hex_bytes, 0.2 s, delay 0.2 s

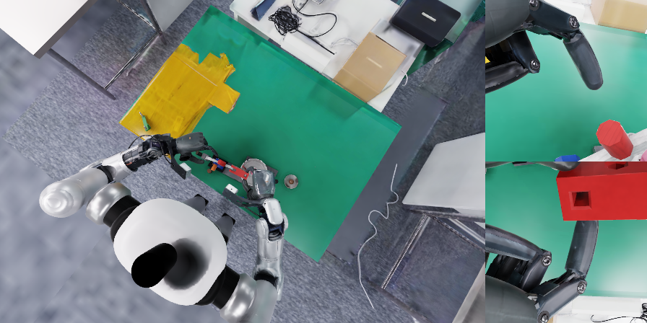R 19 889 61, -36 87 34, 26 -25 93, 26, tips 74 130 60, 55 129 143, 33 96 74, 11 104 76, -12 113 68. L -133 901 134, 64 66 -40, -77 57 -28, 67, tips 57 -115 107, 1 -156 154, -10 -96 73, -31 -98 75, -50 -97 68. Camera 1117, 1 99 13, 100 -1 0

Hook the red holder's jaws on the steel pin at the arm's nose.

80080182C800800800D6F80080080080080080080080080080080080080080080080080080080080080041C800800800800800800800800800800800800800800800
